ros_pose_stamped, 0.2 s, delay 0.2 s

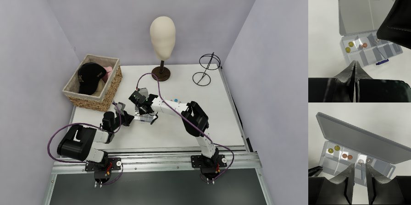R 314 67 58, 52 10 -85, 18 -98 -1, 19. L 284 145 40, 72 -61 -32, -50 -78 38, 0. Camera -170 16 945, 53 -1 -85, -3 -100 0
right_pose: {position: {x: 0.3145, y: 0.0668, z: 0.0575}, orientation: {x: -0.957, y: -0.085, z: -0.276, w: 0.030}}
right_gripper: {position: 0.0191}
left_pose: {position: {x: 0.2837, y: 0.1450, z: 0.0396}, orientation: {x: 0.803, y: -0.120, z: 0.496, w: 0.308}}
left_gripper: {position: 0.0000}

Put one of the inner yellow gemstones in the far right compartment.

right_pose: {position: {x: 0.3157, y: -0.0349, z: 0.0900}, orientation: {x: -0.984, y: -0.073, z: -0.162, w: 0.011}}
right_gripper: {position: 0.0244}
left_pose: {position: {x: 0.2780, y: 0.1502, z: 0.0252}, orientation: {x: 0.822, y: -0.108, z: 0.473, w: 0.299}}
